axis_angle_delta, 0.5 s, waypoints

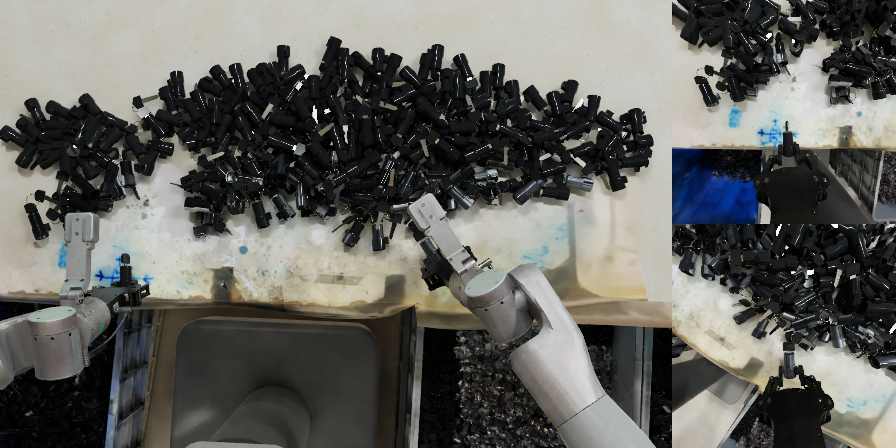R 348 -307 45, 28 20 -94, 56 -83 -1, 28. L 294 200 58, 28 -6 -96, 6 -100 8, 23. Camera 299 -151 1292, 8 1 -100, 2 -100 -1

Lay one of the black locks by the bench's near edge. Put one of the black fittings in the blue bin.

right position: -1.5 -1.3 -0.2; rotation: -0.04 0.02 -1.00 8.2; gripper: 0.0
left position: -0.4 7.5 -0.3; rotation: 0.00 0.05 1.00 13.3; gripper: 0.0
